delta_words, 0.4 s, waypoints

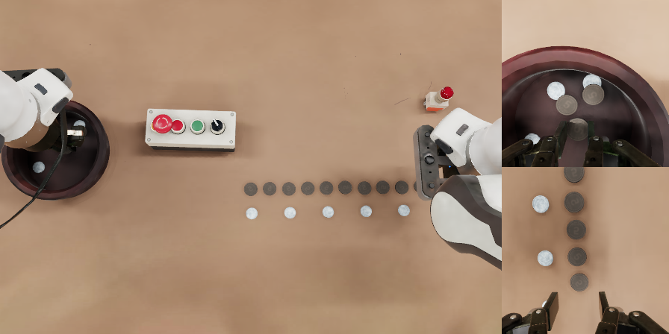R 379 827 129, 0 100 -2, -1 2 100, 50. L -356 836 198, -2 100 1, 100 1 8, 27. Camera 892, 2 98 18, 100 -2 0

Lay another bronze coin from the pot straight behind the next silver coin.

R left 32 up 73 near 2 tipaway 1 tipleft 20 L right 14 up 91 near 10 cw 4 tipright 13 close 27
